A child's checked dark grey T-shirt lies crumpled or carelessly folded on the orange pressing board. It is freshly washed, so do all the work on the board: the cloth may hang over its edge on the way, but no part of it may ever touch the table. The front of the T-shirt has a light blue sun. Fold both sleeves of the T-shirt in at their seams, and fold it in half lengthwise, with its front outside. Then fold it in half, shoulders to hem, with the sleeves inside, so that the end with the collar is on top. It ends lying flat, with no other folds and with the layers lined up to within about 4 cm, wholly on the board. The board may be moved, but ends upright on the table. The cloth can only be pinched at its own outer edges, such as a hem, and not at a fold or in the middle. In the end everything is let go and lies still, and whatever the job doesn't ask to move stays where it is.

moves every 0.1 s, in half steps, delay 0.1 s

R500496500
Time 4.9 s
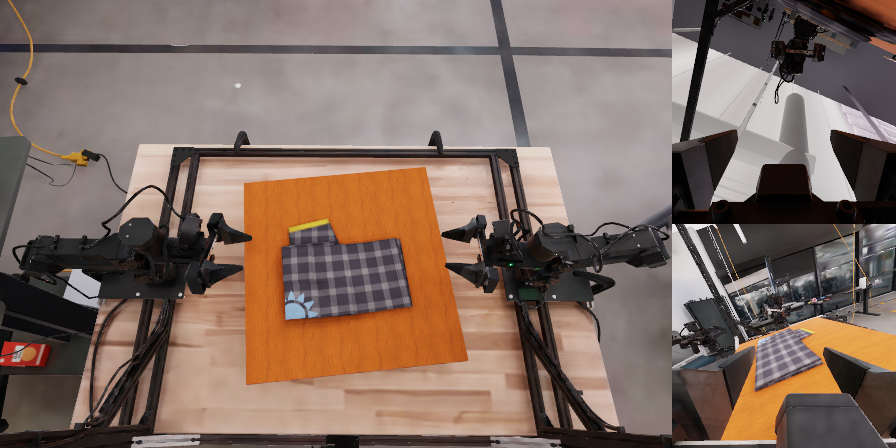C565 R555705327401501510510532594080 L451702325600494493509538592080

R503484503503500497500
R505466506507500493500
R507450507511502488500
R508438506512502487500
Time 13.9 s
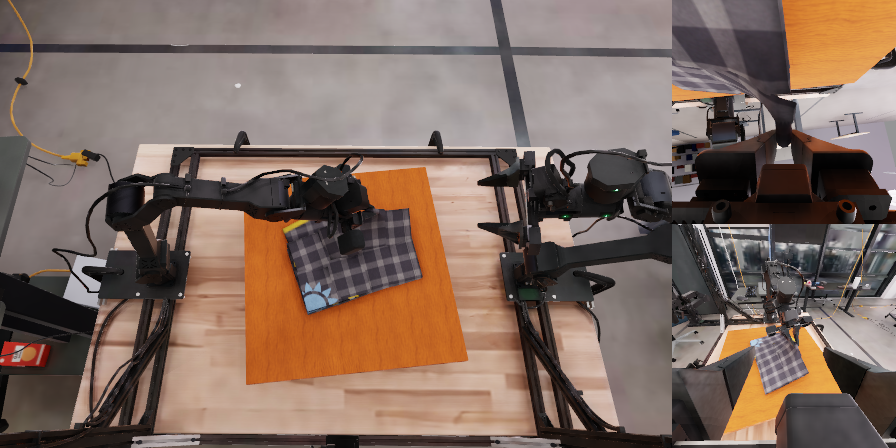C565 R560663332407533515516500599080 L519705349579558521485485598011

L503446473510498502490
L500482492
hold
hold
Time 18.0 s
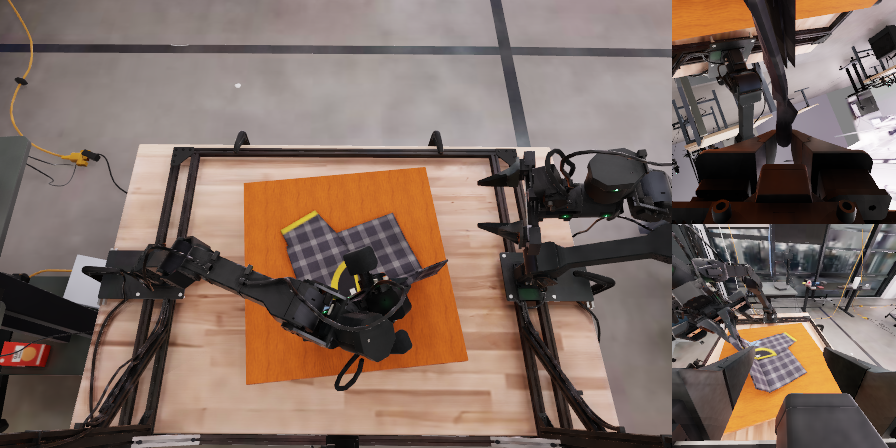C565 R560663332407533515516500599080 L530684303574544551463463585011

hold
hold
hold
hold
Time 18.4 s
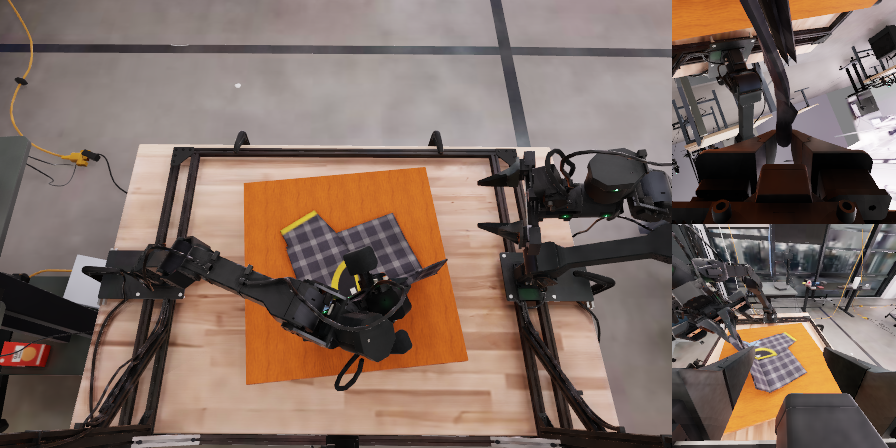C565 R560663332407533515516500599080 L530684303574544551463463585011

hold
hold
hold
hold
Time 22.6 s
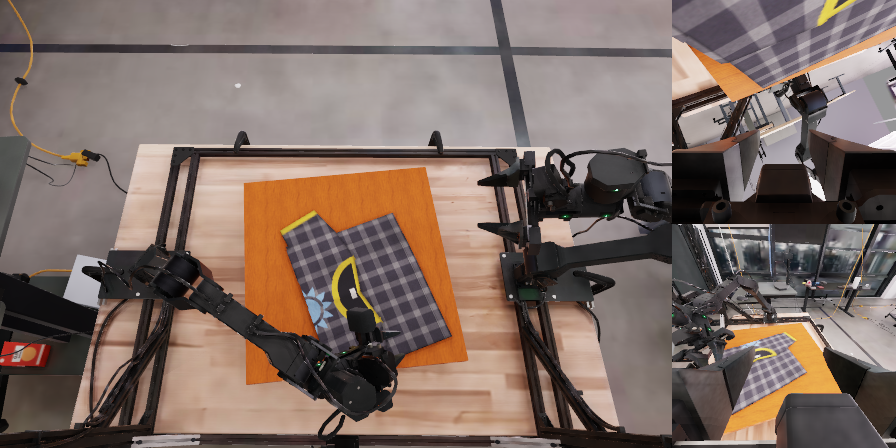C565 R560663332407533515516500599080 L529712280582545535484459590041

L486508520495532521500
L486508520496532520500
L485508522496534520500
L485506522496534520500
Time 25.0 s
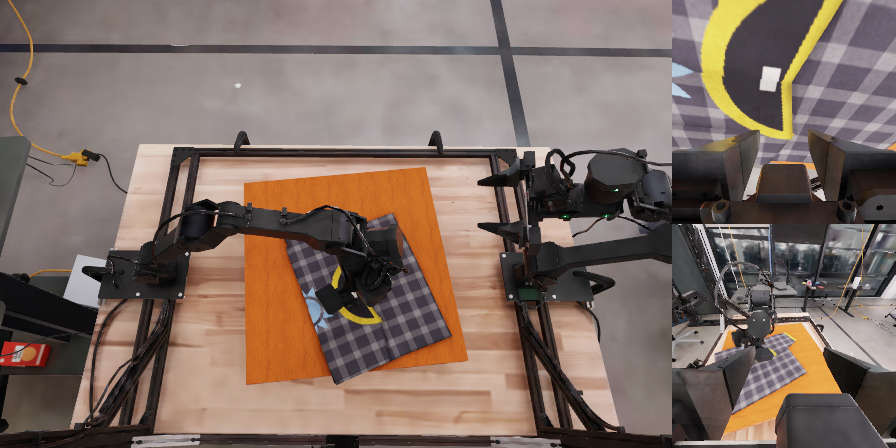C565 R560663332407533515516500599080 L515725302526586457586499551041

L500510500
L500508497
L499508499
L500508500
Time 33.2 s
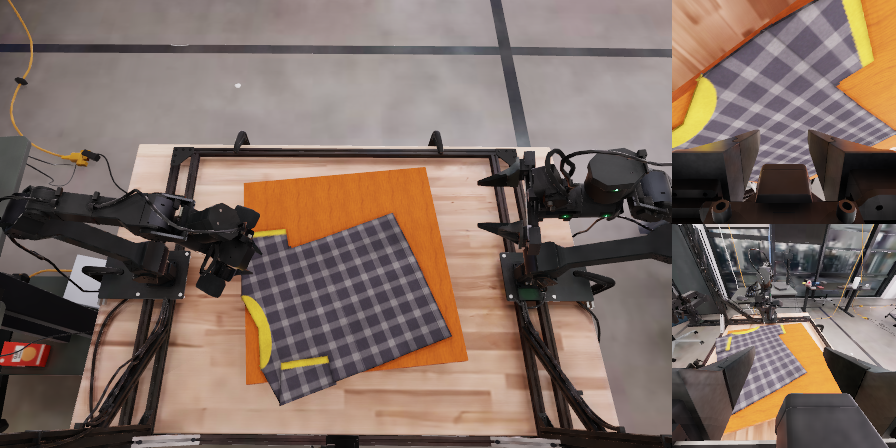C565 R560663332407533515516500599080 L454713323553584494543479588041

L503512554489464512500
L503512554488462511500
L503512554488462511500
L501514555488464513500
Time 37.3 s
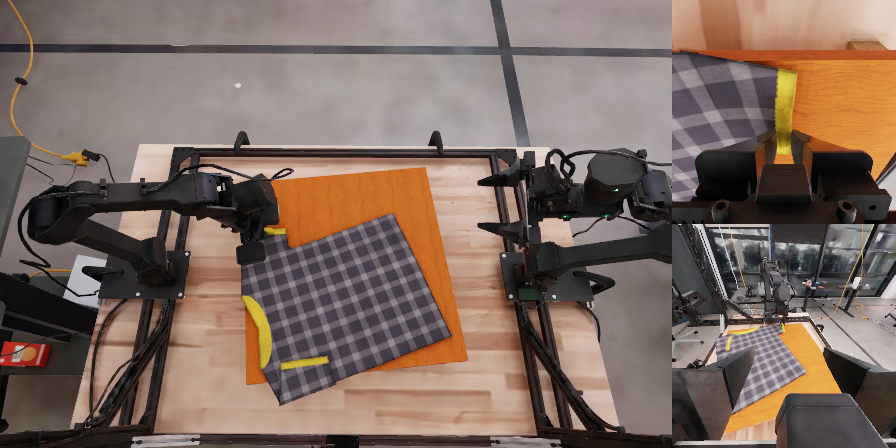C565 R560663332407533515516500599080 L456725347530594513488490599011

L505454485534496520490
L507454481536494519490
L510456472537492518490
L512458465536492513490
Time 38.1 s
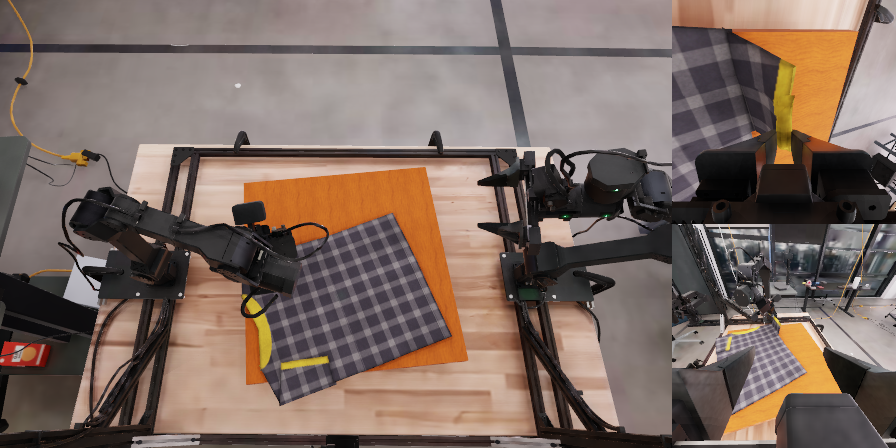C565 R560663332407533515516500599080 L460709335511578561482441579011

L520514447504484475490
L523528445495484483490
L521530449492488488490
L513532464495490497490
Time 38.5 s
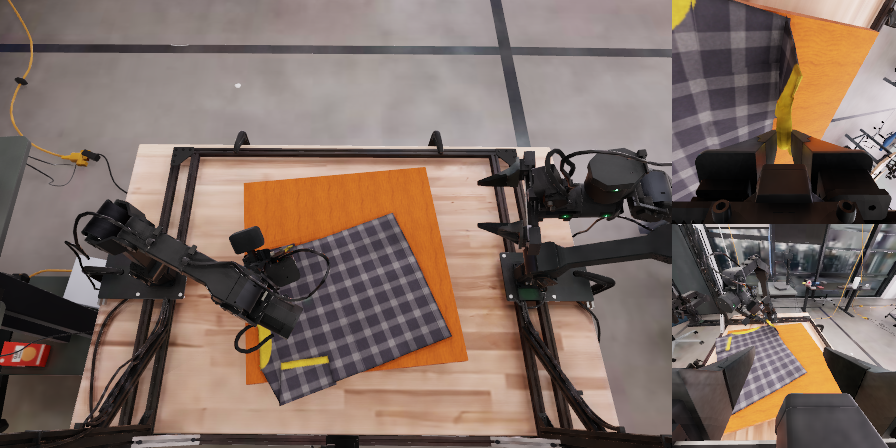C565 R560663332407533515516500599080 L463711326516574565466442574011

L510532478497492503490
L506530486500494506490
L505524488500496503490
L505518490500496503490
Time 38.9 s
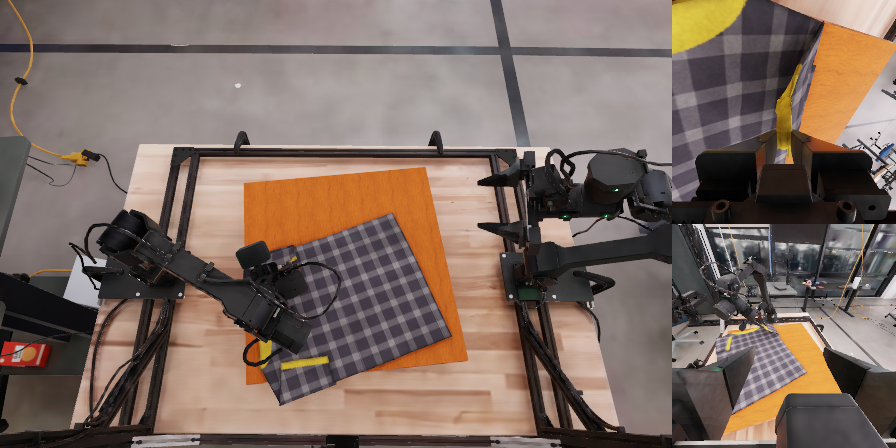C565 R560663332407533515516500599080 L466718320512575565462443573011

L505514493
L503512492500498503490
L503510495
L503510495499498501490
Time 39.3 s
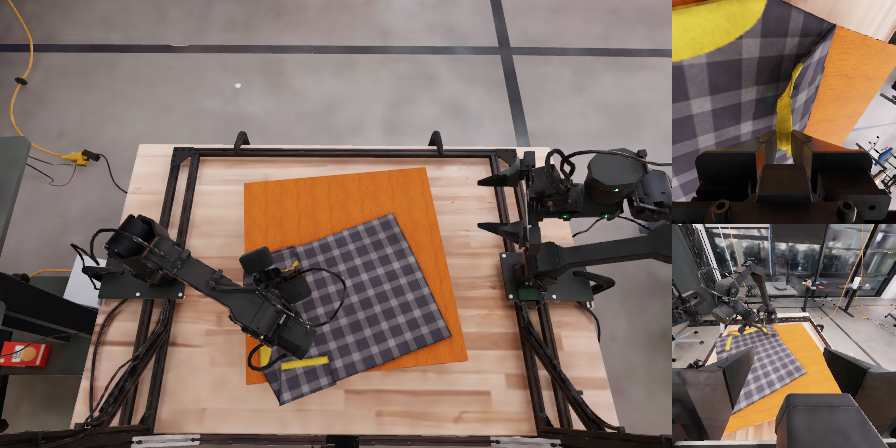C565 R560663332407533515516500599080 L467721318510575565462443572011

L502508496
L502508496499496501490
L502508496
L500506497
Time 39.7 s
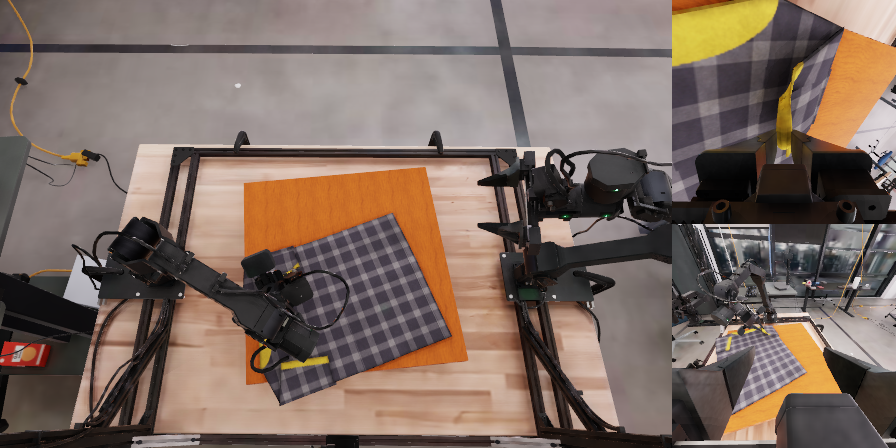C565 R560663332407533515516500599080 L467722317508576565461443572011

hold
hold
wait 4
L500492497500500500532
L499488493501500501532
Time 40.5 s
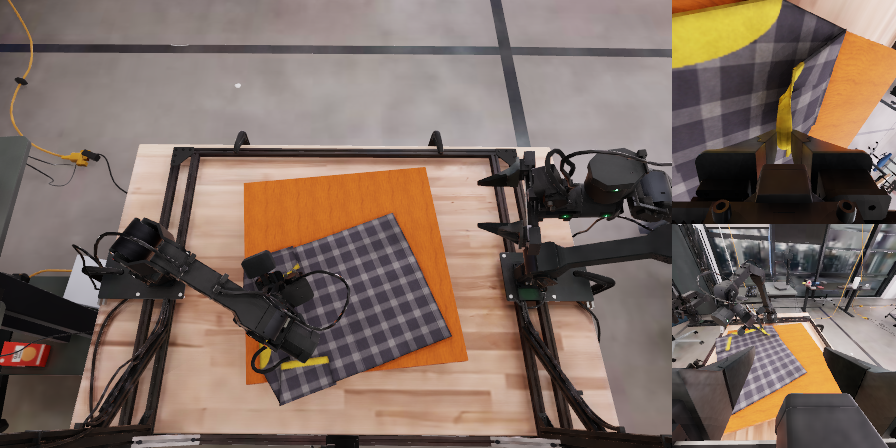C565 R560663332407533515516500599080 L467723317507576564461443572011

L500462482496510490525
L502442472491518481506
L518448457485516481500
L534466445482512483500
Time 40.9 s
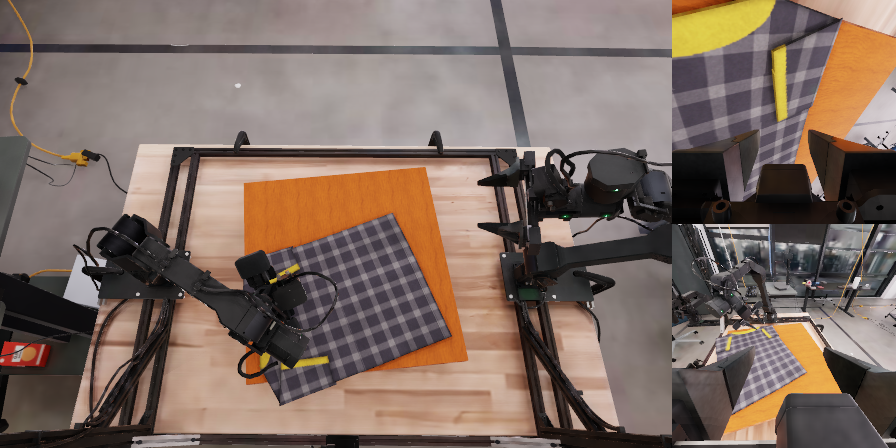C565 R560663332407533515516500599080 L467715313518578561462448577041

L528482459488506489500
L530494462488504492500
L541502453485504492500
L542502449485504492500
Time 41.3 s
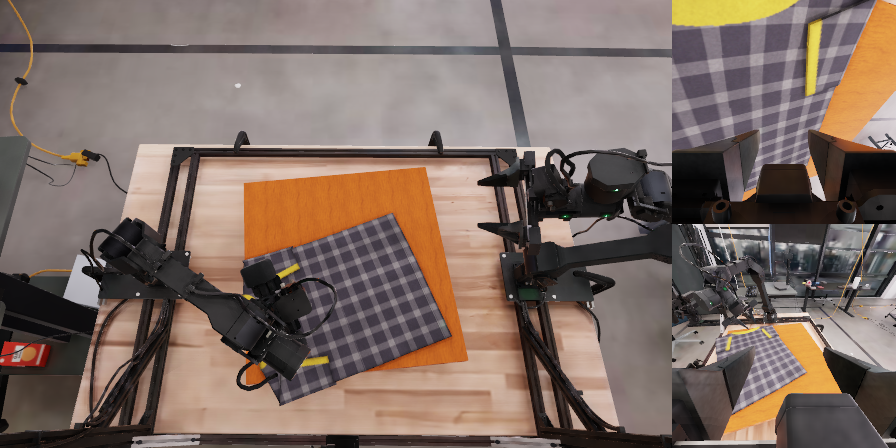C565 R560663332407533515516500599080 L474712304526581552462459583041

L543502446485504492500
L546502443484504491500
L544502447485504492500
L544506447485504492500
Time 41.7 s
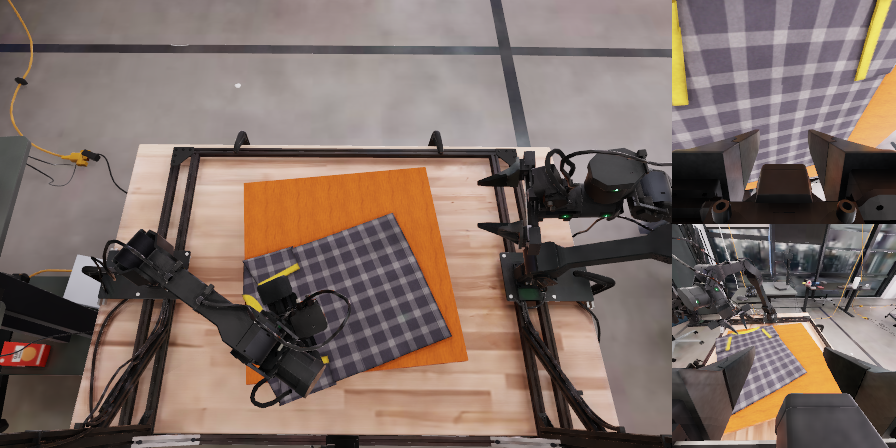C565 R560663332407533515516500599080 L483712293532585542462471588041

L545512446485504492500
L542512449486504491500
L540514448485506492500
L544516444485506492500
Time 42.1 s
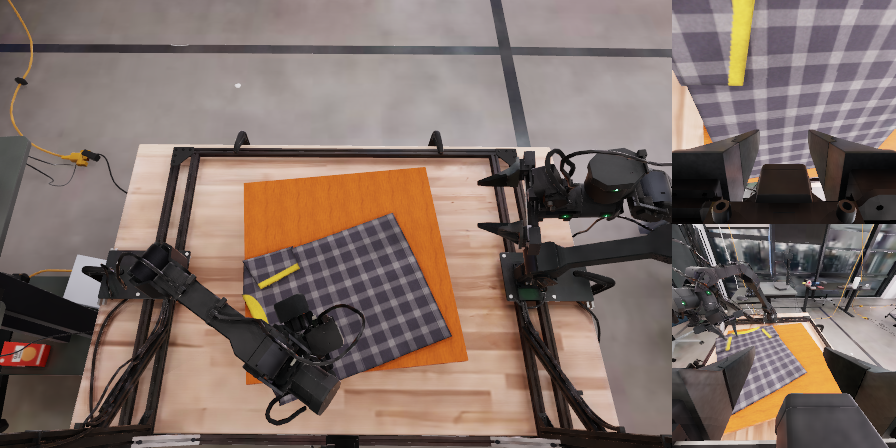C565 R560663332407533515516500599080 L491715283538587532463482591041

L542516449485506492500
L541516450485506492500
L541518450485506492500
L539516454486506491500
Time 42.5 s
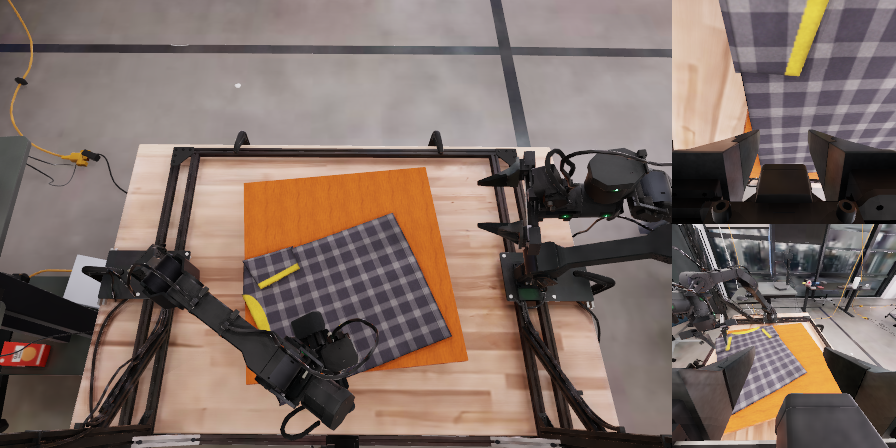C565 R560663332407533515516500599080 L500718273544587522466494594041

L527524468490504495500
L517532480
L511530485497500500500
L506518492
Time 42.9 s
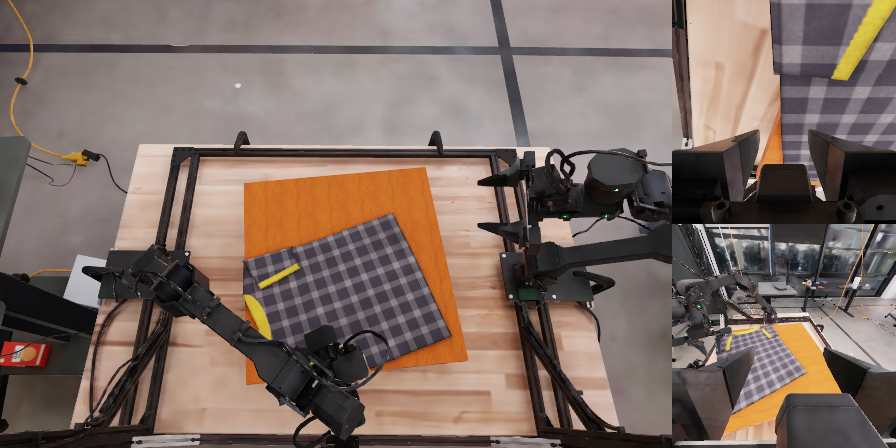C565 R560663332407533515516500599080 L505723267547587516468500595041

L502514496
L499518499
L499518499
L500514500
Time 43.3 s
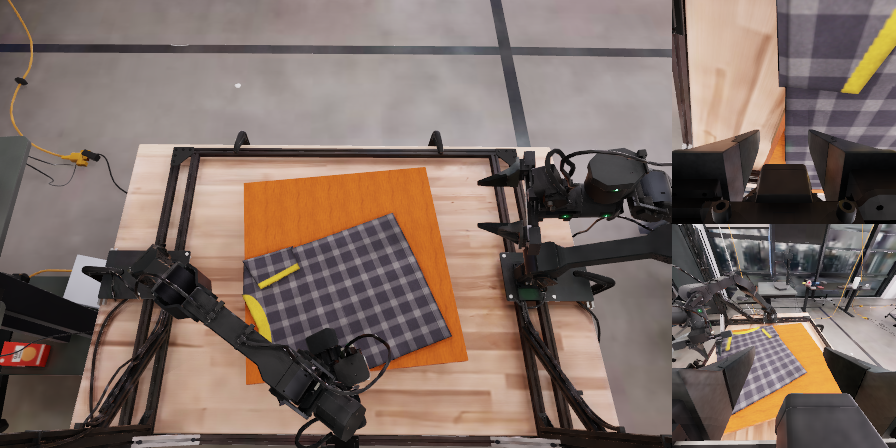C565 R560663332407533515516500599080 L505727266547587515468501595041

L500510500
L500510500
L500508500
L500508500
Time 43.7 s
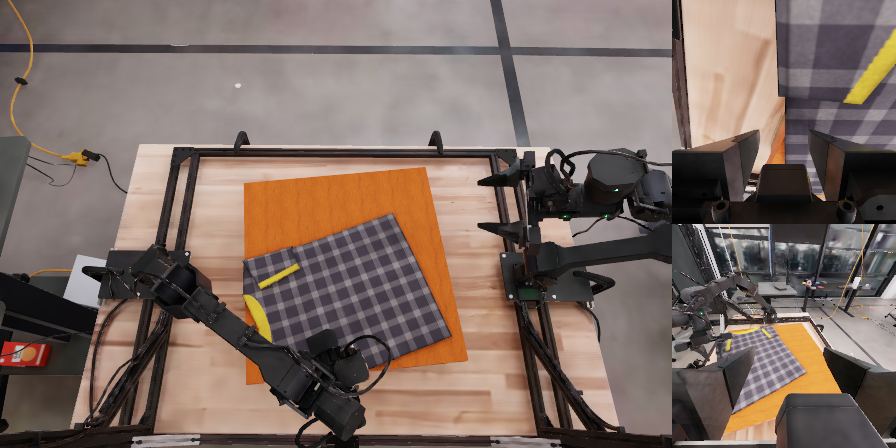C565 R560663332407533515516500599080 L505729266547587515468501595041

L500508500
hold
hold
hold
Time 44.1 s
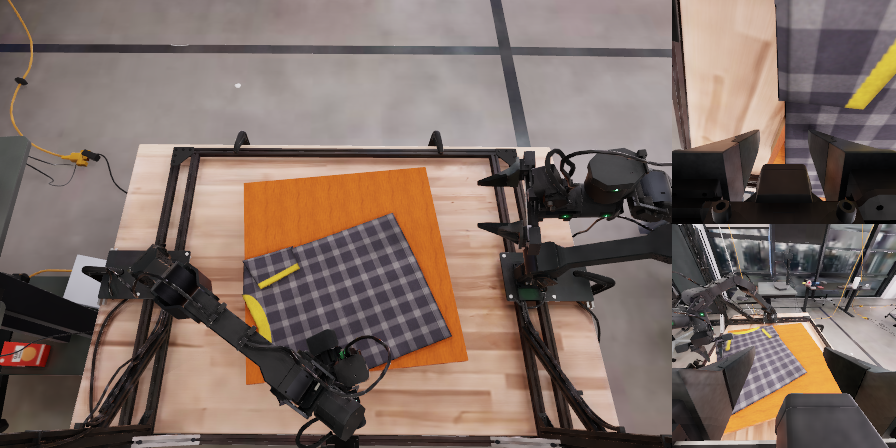C565 R560663332407533515516500599080 L505730266547587515468501595041

hold
L500502500500500500460
L500502500500500500460
L500500500500500500472
L500500500500500500489
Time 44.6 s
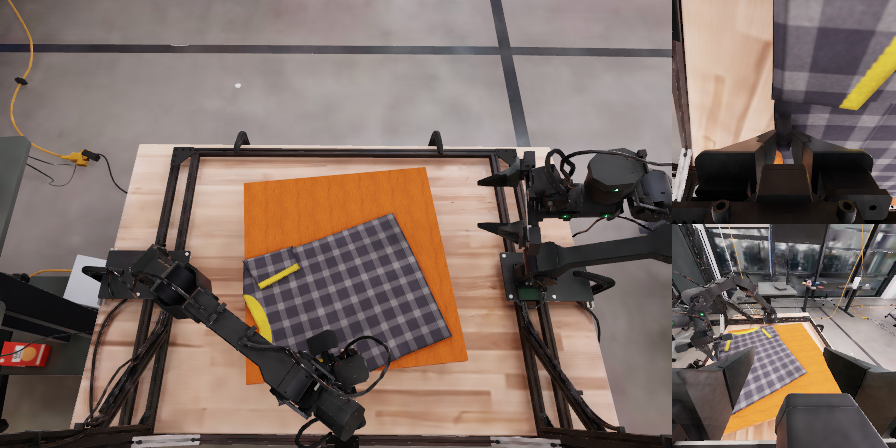C565 R560663332407533515516500599080 L505730266547587515468501595012

L500500500500500500489
L500500500500500500489
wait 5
L498456504492500497490
L497414508483500493490
L493390517479502492490
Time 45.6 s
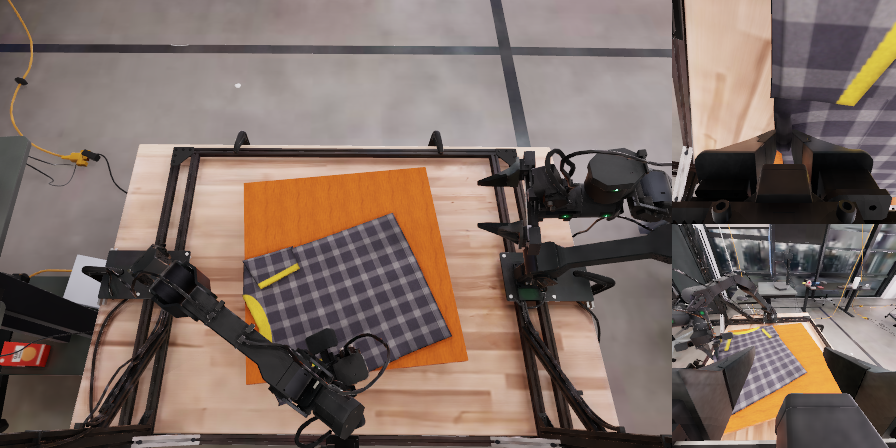C565 R560663332407533515516500599080 L505726266548587512468504595012

L490392525482502492490
L487400536483500493490
L485400543483500493490
L480408553482500495490
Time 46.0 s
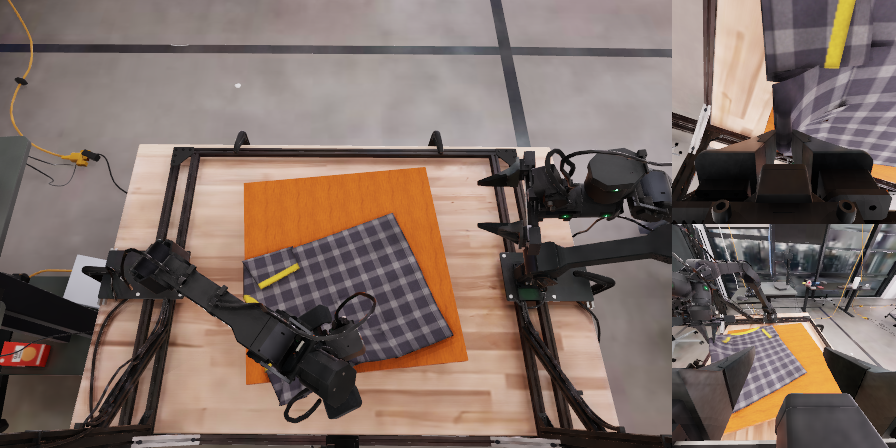C565 R560663332407533515516500599080 L503705272552585501468518593012

L477412558482502492490
L475426571483502493490
L472436579483502493490
L472456576486500494490
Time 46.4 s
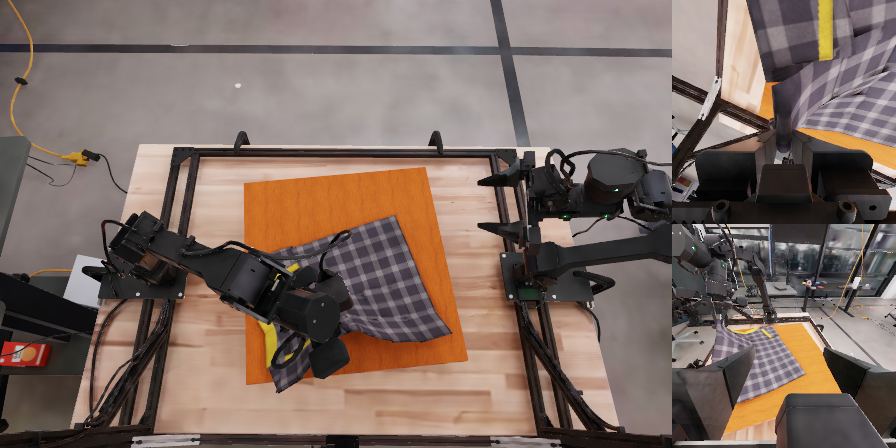C565 R560663332407533515516500599080 L499688285556582490470531590012

L474470569488500495490
L478478563490500495490
L477486564492502497490
L477494567492502497490
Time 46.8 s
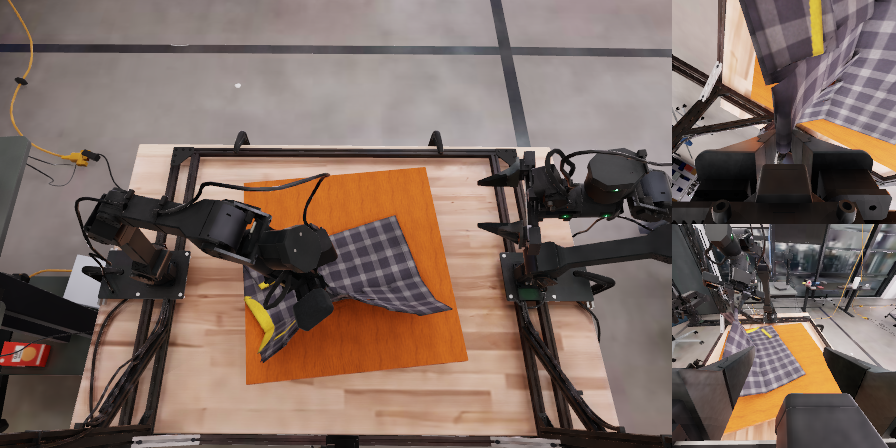C565 R560663332407533515516500599080 L494682297558580484470539587012

L478500565492500497490
L478512563492500497490
L478524560495500497490
L481530554
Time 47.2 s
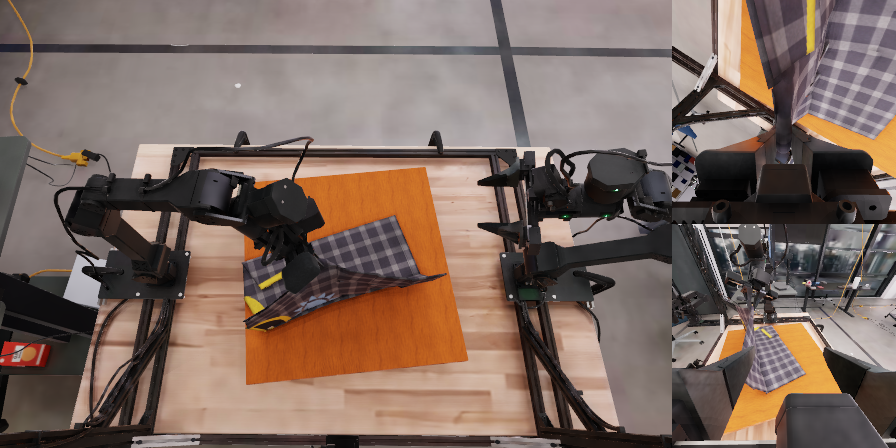C565 R560663332407533515516500599080 L490683312560577479471545584012

L485540546496502498490
L487552539495502497490
L490560536495500497490
L493560531495500497490
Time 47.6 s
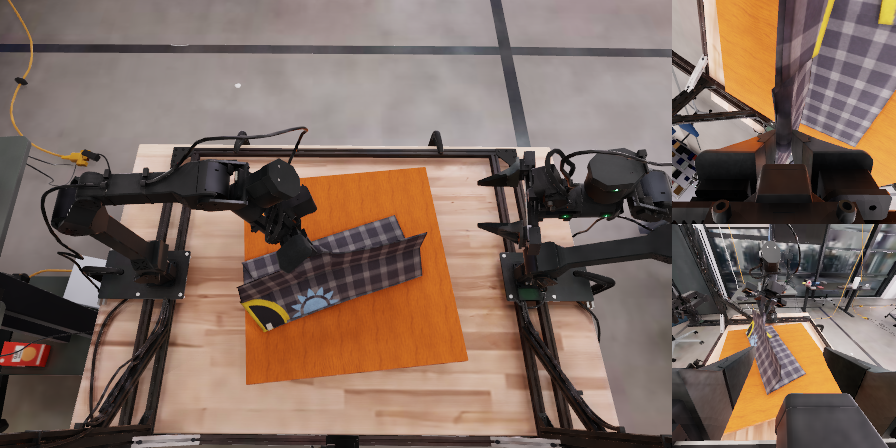C565 R560663332407533515516500599080 L486692322561575476472549583012

L491562526495502497490
L492564524495502497490
L488560532495500497490
L488556540493500498490
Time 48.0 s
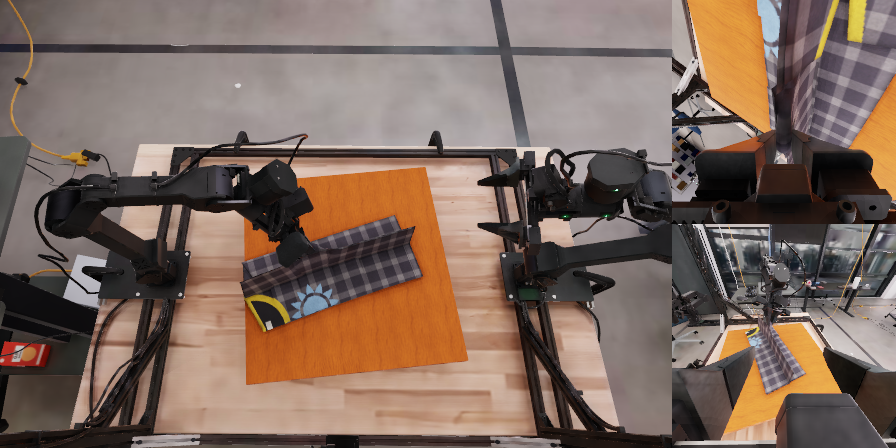C565 R560663332407533515516500599080 L485703326562573473473552581012

L488548540493500498490
L492532524
L493524519
L495522521497502497490
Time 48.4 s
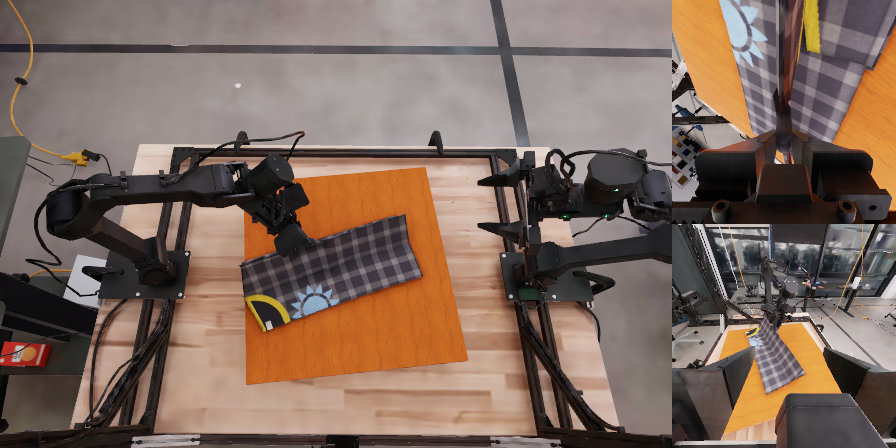C565 R560663332407533515516500599080 L483712334564571471473556578012

L492524524
L495518518
L495514512
L497512511497500500490
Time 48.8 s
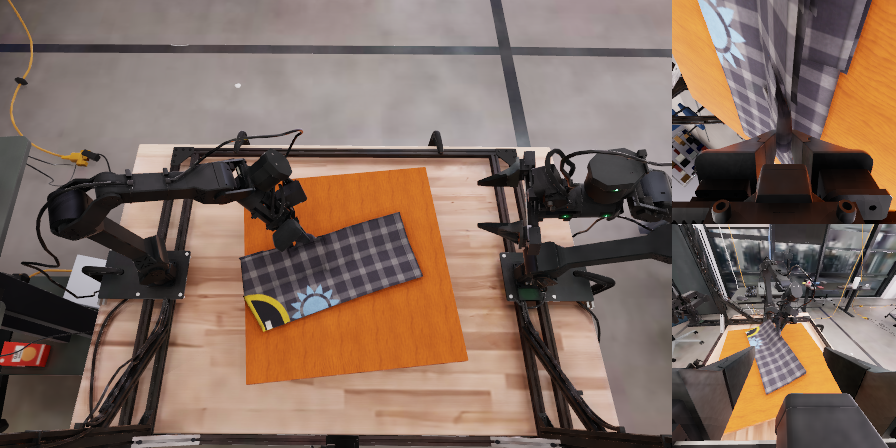C565 R560663332407533515516500599080 L481717338564570469475557578012

L498510510
L497508508
L497506508
L498506507
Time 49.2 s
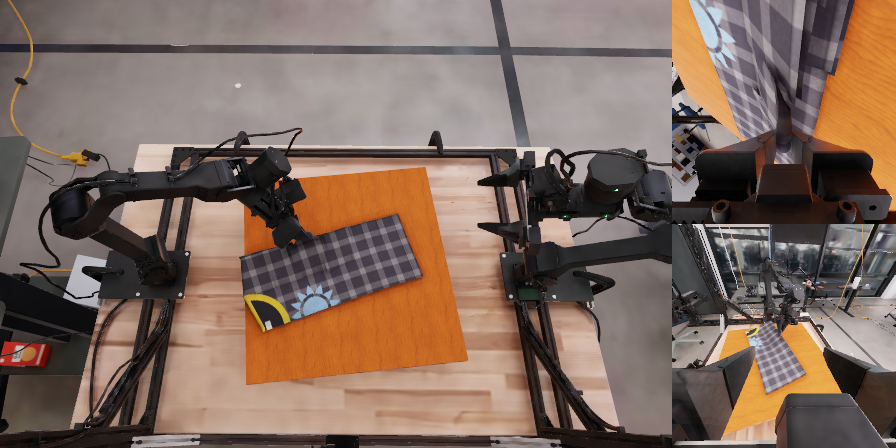C565 R560663332407533515516500599080 L481718340564570468474558577012

L497508505
L498506504
L500504503
hold
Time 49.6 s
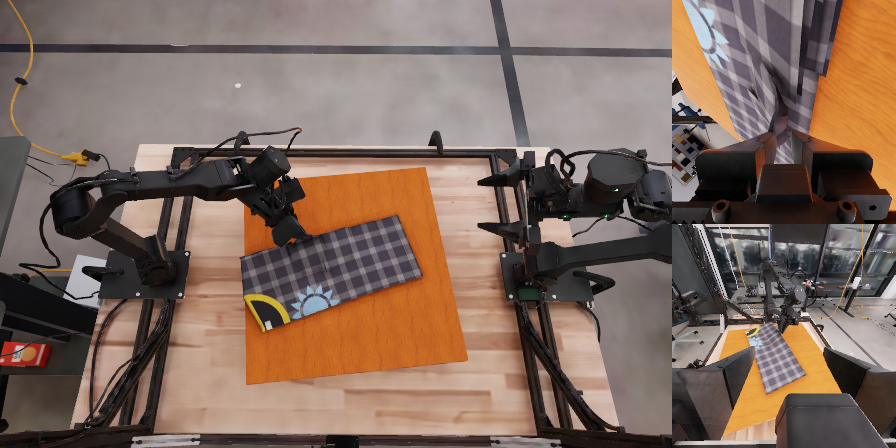C565 R560663332407533515516500599080 L480720341564570468475559577012

hold
hold
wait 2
L496492501499500499531
L493486504500500500531
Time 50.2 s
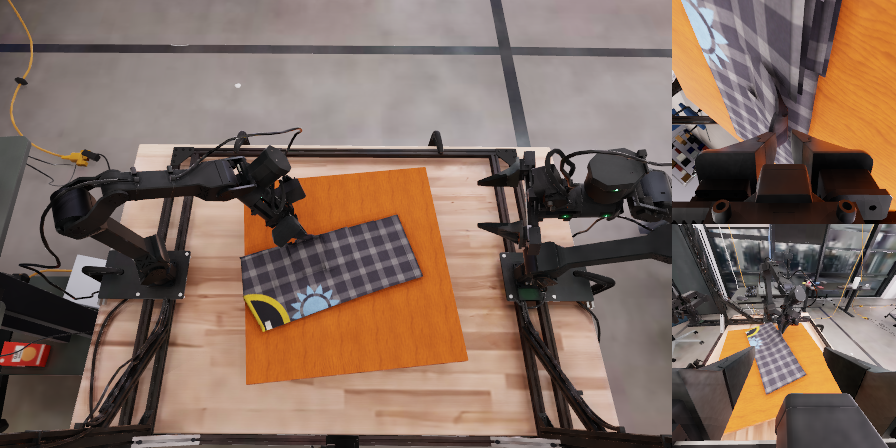C565 R560663332407533515516500599080 L480720341564570468475559577014

L480460507500500500525
L471436510500500500506
L471450494506512492500
L473476476511524485500
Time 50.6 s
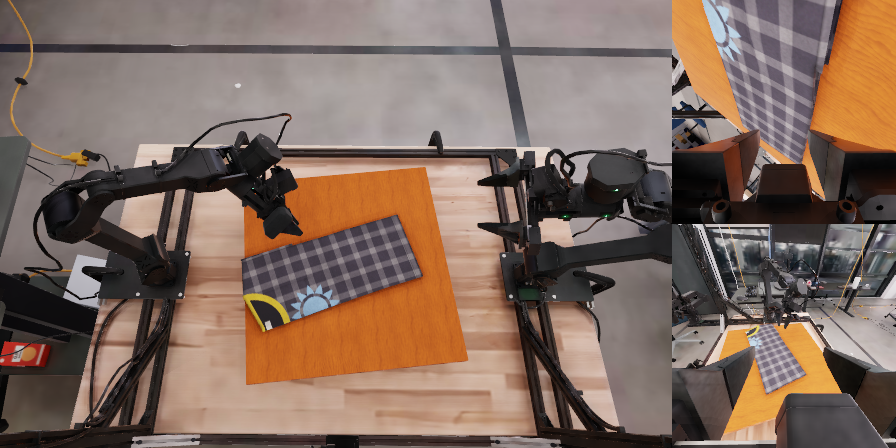C565 R560663332407533515516500599080 L476711342565569468476559577041

L475498463512530484500
L477504459514532482500
L478506458512532481500
L477508459512532481500
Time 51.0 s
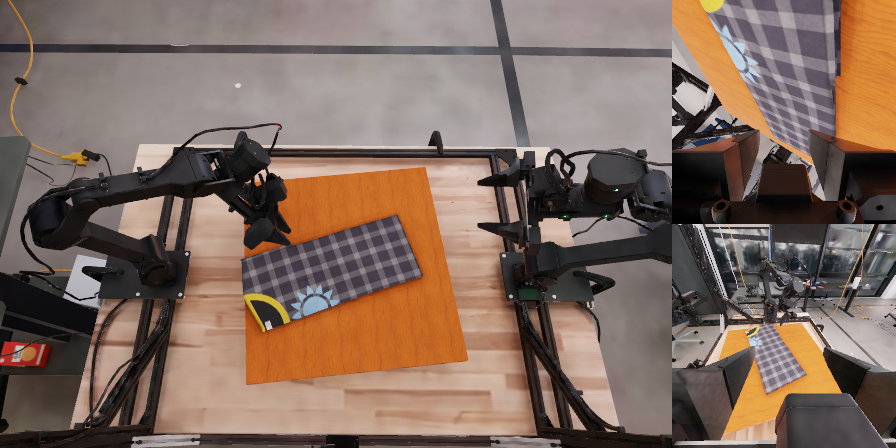C565 R560663332407533515516500599080 L471711335565565460499553585041

L477506459512532481500
L475508458514534482500
L475506458515534481500
L475506458514532480500
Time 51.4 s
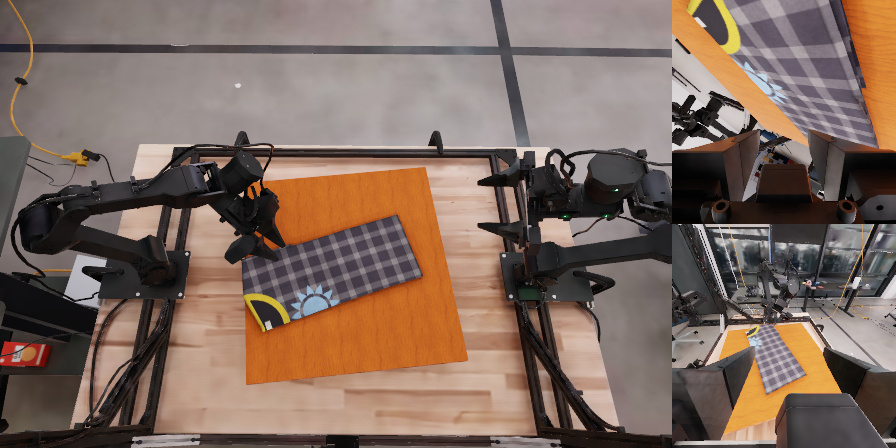C565 R560663332407533515516500599080 L467712328564560452522546586041

L475508458512532481500
L477508459514532482500
L477508459514532482500
L475508458514532482500
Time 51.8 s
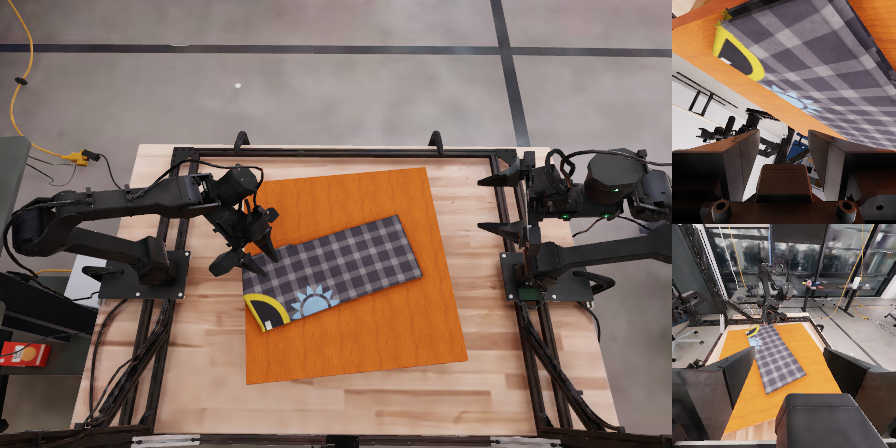C565 R560663332407533515516500599080 L462714319559557443549531581041

L474508459512532481500
L475508460514532480500
L474508459512532481500
L477506459514534482500
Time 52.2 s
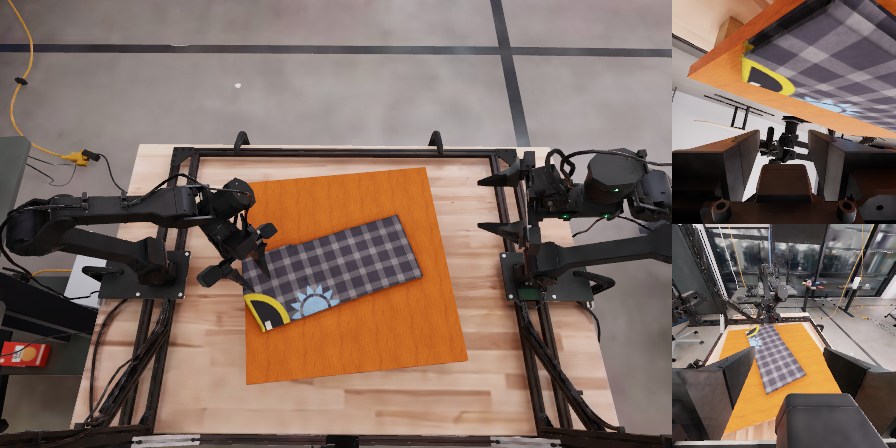C565 R560663332407533515516500599080 L457715311553555435569516570041

L478510461514534482500
L477512462514532480500
L483524472509522486500
L490528482505512493500
